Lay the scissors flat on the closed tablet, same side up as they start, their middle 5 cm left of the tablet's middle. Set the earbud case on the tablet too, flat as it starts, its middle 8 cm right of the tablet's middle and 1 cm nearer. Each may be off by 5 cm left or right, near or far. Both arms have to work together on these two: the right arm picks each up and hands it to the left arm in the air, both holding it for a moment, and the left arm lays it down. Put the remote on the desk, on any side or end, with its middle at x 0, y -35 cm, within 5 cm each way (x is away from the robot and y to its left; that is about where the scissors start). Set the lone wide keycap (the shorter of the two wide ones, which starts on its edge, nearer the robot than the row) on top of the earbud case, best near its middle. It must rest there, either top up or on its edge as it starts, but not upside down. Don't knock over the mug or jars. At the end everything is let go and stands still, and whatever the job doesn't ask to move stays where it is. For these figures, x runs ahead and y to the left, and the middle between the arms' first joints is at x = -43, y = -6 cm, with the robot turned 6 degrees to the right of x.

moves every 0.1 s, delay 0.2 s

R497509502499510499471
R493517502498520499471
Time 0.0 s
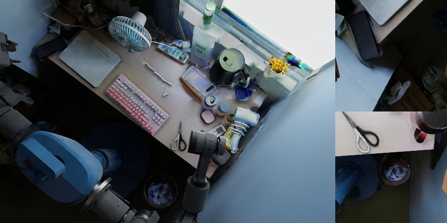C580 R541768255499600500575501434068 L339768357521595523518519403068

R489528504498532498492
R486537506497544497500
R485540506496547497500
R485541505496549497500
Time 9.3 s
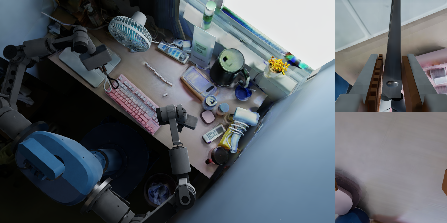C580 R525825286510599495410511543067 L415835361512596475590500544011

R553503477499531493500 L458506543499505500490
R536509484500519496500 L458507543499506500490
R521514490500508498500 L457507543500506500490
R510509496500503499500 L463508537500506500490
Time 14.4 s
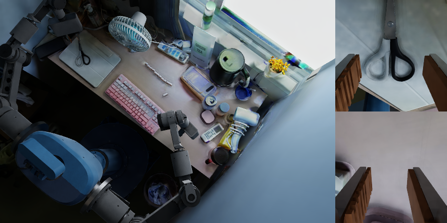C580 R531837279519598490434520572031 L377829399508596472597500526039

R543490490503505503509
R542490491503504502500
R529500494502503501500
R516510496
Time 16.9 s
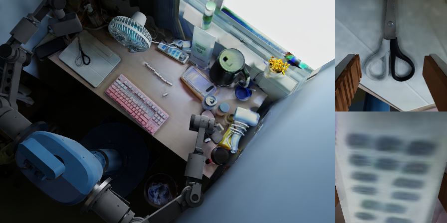C580 R559850276513599494438513577056 L377829399508596472597500526039

R500489500
R500478501
R498471501
R497468501
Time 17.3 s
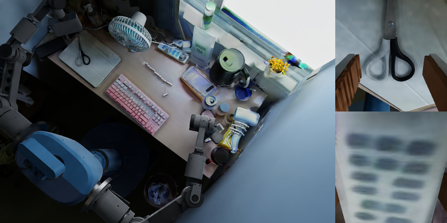C580 R559847276513599494438513577056 L377829399508596472597500526039

R489469503
R481471504
R468479506500501500490
R457486508
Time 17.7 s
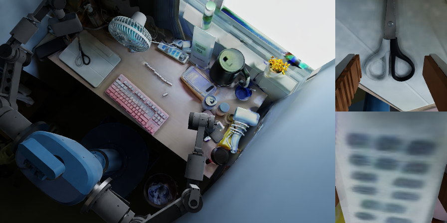C580 R555834277513599494438512578056 L377829399508596472597500526039

R453493509
R452499509
R452506509500500500490
R452510509
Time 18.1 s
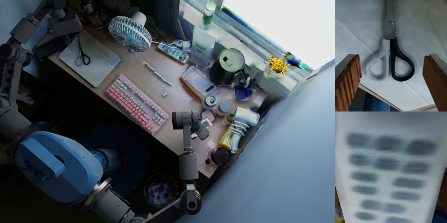C580 R537829280513599494440512579056 L377829399508596472597500526039

R460515507500500500490
R468519505
R479518503
R488516502
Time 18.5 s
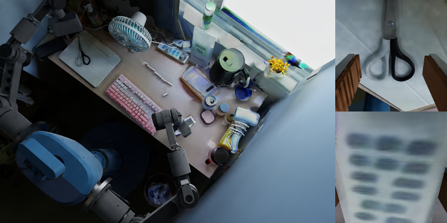C580 R518834283513599494440512579056 L377829399508596472597500526039

R494515501
R496516501
R497517500
R499517500
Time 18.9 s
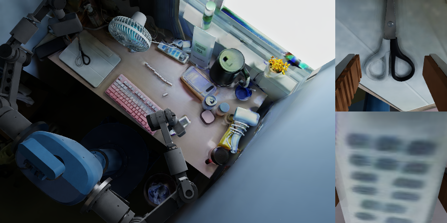C580 R513841284513599494440513579056 L377829399508596472597500526039

R500516500
R500516500
R500509500
R500502499
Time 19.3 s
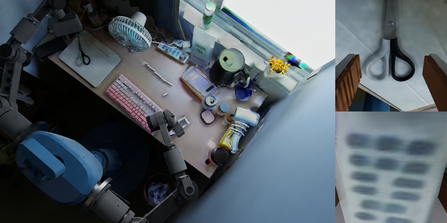C580 R513847284513599494440512579056 L377829399508596472597500526039

hold
hold
R500500500500501500514
R499499501500501500513
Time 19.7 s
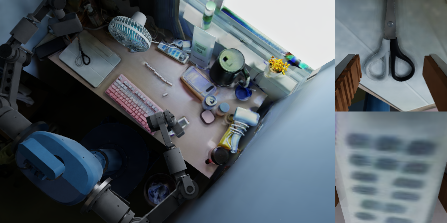C580 R512850284513599494440513579056 L377829399508596472597500526039

R500499500500500500505
hold
R502488501
R504476501
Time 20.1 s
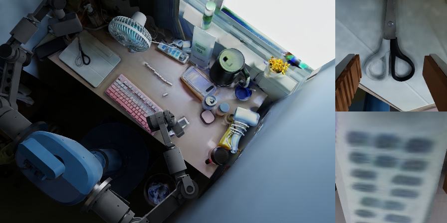C580 R512850284513599494440513579069 L377829399508596472597500526039

R519474506502501499500
R532476510504501499500
R547482514506502500500
R559488518507503500500
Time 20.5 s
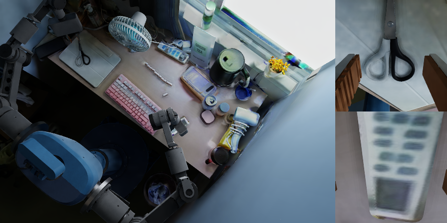C580 R518841286513599496441511580068 L377829399508596472597500526039

R560491518507503499500
R557492517508503499500
R540501512505503500500
R524510508503502500500
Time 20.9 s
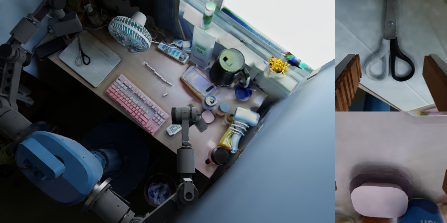C580 R543836293514599506443503582068 L377829399508596472597500526039

R509507505
R502501500
hold
hold
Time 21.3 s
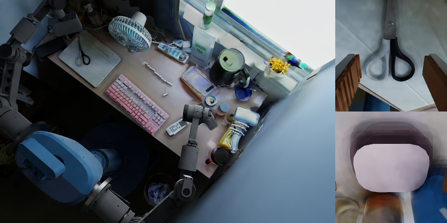C580 R552838296515598510445500583068 L377829399508596472597500526039

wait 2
R499509500
R498517499500499500500
R498517499
R500513499
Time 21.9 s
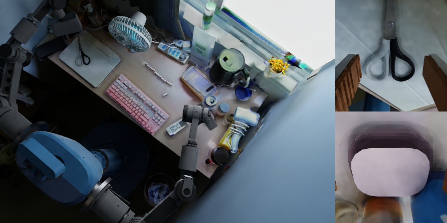C580 R552840296515598510444500583068 L377829399508596472597500526039

R500512500
R500512500
R500507500
hold
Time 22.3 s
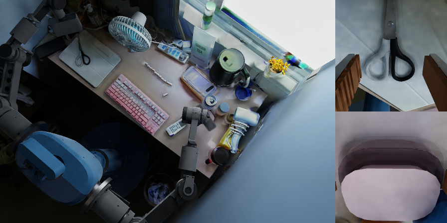C580 R552845296515598510444500583068 L377829399508596472597500526039

hold
hold
R500499500500500500485
R500499500500500500485
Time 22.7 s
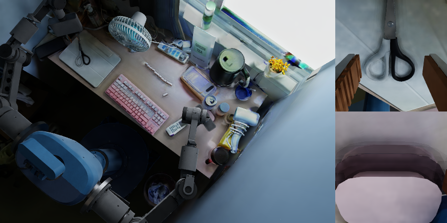C580 R552847296514598510444500583068 L377829399508596472597500526039

R500500500500500500489
R500500500500500500489
R500500500500500500489
R497500496
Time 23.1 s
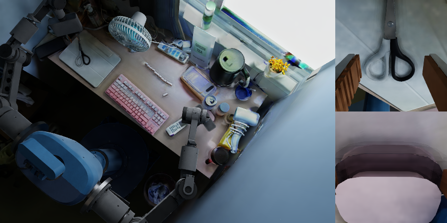C580 R552847296514598510444500583065 L377829399508596472597500526039

R494500491
R495500489
R496500490
R498500494
hold
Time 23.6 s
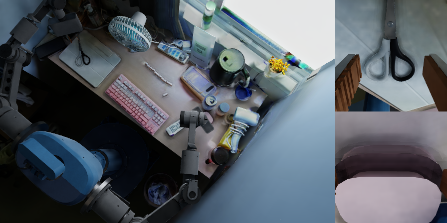C580 R549847293514598511444499583065 L377829399508596472597500526039

hold
hold
R500500500500500500514
R500499500
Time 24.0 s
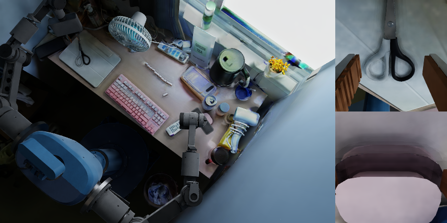C580 R549847292515598511444499583065 L377829399508596472597500526039

hold
hold
R501490500500499500500
R502481499500498500500
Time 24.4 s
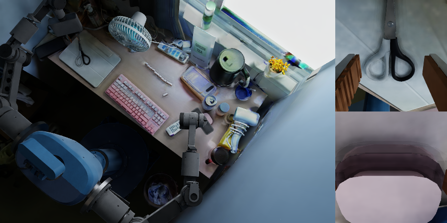C580 R549847292515598510444499583068 L377829399508596472597500526039

R503484498500480500500
R504491498500463501500
R507495496501458501500
R508496494502455501500
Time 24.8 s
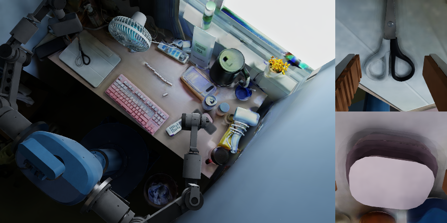C580 R550842291512599513426500567068 L377829399508596472597500526039

R508497494503455499500
R507497495505455497500
R506498496506457497500
R507498496506460498500
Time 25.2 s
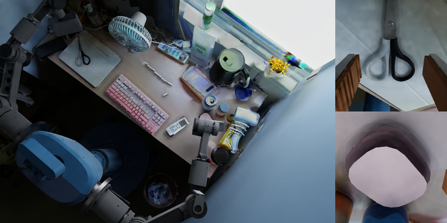C580 R553840289500598521400500500068 L377829399508596472597500526039

R505498497505470498500
R503498498503480499500
R501499499501490500500
hold
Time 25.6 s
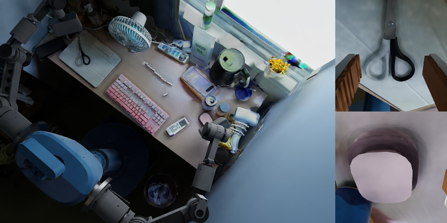C580 R555839287491596526415506448068 L377829399508596472597500526039

hold
hold
R499507505
R497514510
R496517508500499500500
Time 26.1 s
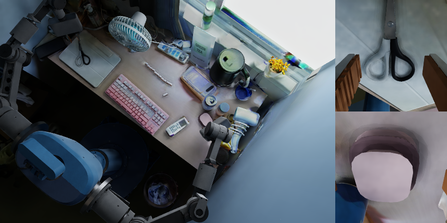C580 R556839287490596526417507444068 L377829399508596472597500526039

R497517505
R499516502
R499515501
R500509500
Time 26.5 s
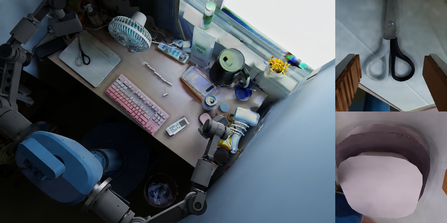C580 R554846291489596526418506444068 L377829399508596472597500526039

R500502500
hold
hold
R497500498500500500487
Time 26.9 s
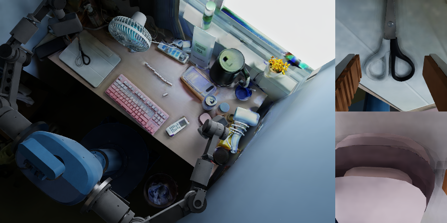C580 R554850291489596526418506444068 L377829399508596472597500526039

R496500497500500500487
R498500498500500500460
R500500499500500500460
R500500500500500500460
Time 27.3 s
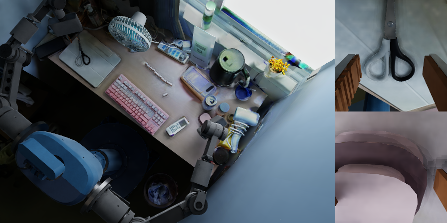C580 R553849290489596526418506443051 L377829399508596472597500526039

R500500500500500500460
R500500500500500500460
hold
hold
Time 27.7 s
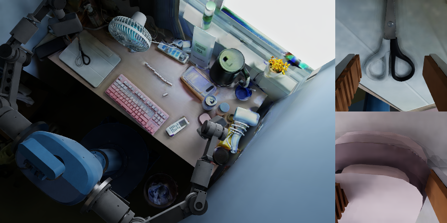C580 R553849290489596526418506443044 L377829399508596472597500526039

R500489500
R500478500
R496470502 L509498492500498500528
R490466503 L517497484500496500528
R473474507500498499490 L527496473500495500505
R458484512500497499490 L536494464500493500500
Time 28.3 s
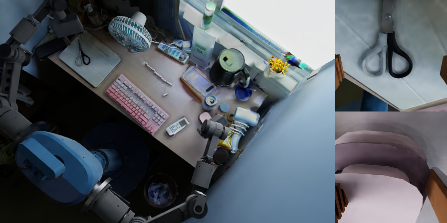C580 R552840290489596526418506443044 L380829396508596472596500528065

R449492514501496500490 L542493459500492500500
R444496515501496500490 L544492457500491500500
R443497516500496500490 L544492456501490499500
R443498516500496500490 L544493456501490499500
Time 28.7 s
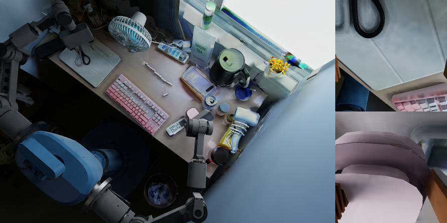C580 R532834295488596526420506441044 L396826381511596473591501541067

R442498516500497500490 L544492456500493499500
R442497516500497500490 L545492455499494500500
R442497516500496499490 L545493455499493500500
R441498516500496499490 L545493455500493499500
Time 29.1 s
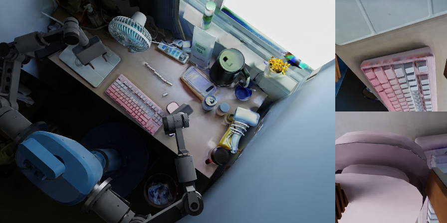C580 R507833302487596525422506437044 L416823361516596476584500555067

R441498516500496500490 L545492455500493499500
R441497515500495500490 L545492455500492500500
R443497515500496500490 L539496460500492500500
R446498514500496500490 L533500465500494499500
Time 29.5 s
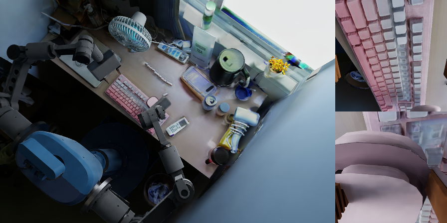C580 R485832308486596525425506434044 L433820344519595477577500564067

R459499511500497500490 L524506475
R470499507 L517512482
R485499504 L508508491
R496500501 L502501498
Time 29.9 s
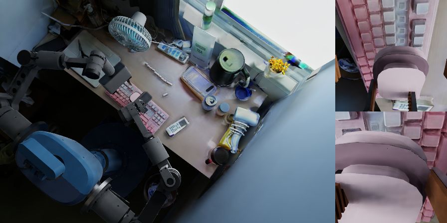C580 R462831315485596524429506430044 L449821329522595478571500571067

hold
hold
hold
hold
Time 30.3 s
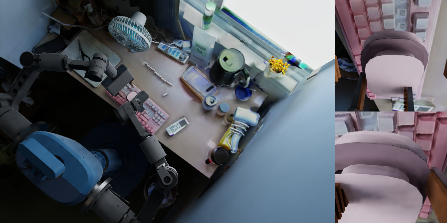C580 R459831315485596524429506430044 L450822327522595478571500570067

L502505495500495500500
L504510491500490500500
L504512491501491500500
L504513491501492501500
L504513494500496500500
L503512496
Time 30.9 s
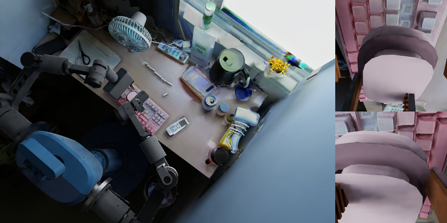C580 R459831315485596524429506430044 L452826324524595482561500579067

L500506496500500500488
L497502495500500501488
L498500498500500500460
L500500500500500500460
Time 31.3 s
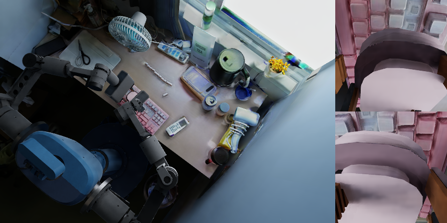C580 R459831315485596524429506430044 L452830322525595482559500581058

L500500499500500500460
L500500499500500500460
L500500500500500500460
hold
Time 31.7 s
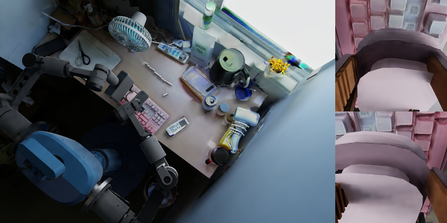C580 R459831315485596524430506429044 L452830322525595483559499581044

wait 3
R500500500500500500524
R500500500500499500524
R501500500500498500514
hold
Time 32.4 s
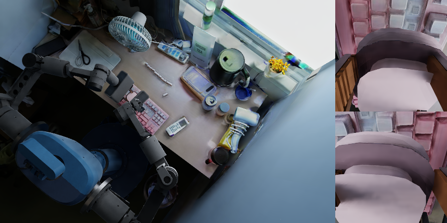C580 R459831315485596524429506430061 L452830322525595483559499581044

hold
hold
R501500502
R502500503
